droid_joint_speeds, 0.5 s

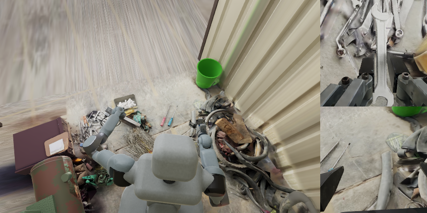R joints -70 71 22 101 19 -34 4, 546 -221 233, 82 10 -57, 14 -99 2, 101. L joints 28 -44 21 -62 -122 -2 -65, 504 528 115, 14 42 -90, 95 -32 0, 16. Camera -122 49 1625, 48 3 -88, 11 -99 2

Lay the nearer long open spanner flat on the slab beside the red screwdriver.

[0.00, 0.00, 0.00, 0.00, 0.00, 0.00, 0.00, 0.00, -0.02, -0.03, 0.13, -0.23, 0.13, 0.17, 0.03, 1.00]
